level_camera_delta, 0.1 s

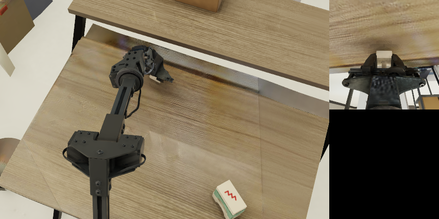R -19 810 506, 24 90 36, -85 1 53, 29. Camera 847, 0 89 45, 100 0 0

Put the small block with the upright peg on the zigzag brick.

R532472447505512499487
